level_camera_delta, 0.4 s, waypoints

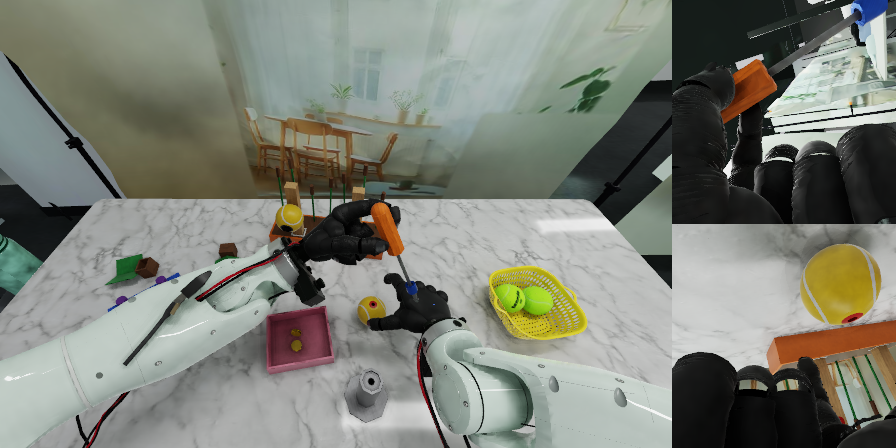R 109 549 261, -67 70 25, -35 0 -94, 84, tips -33 -90 203, -22 -197 195, -10 -130 105, 7 -131 92, 23 -123 99. L 71 283 241, 71 -48 -52, 62 6 78, 18, tips -17 128 205, -27 162 189, -21 130 100, -12 126 85, 11 123 92. Camera 611, 0 74 68, 100 0 0

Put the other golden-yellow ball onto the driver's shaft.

R478547508498499498503t501499500i500501500 L500500500500500500482t500500500i500500500l500500500
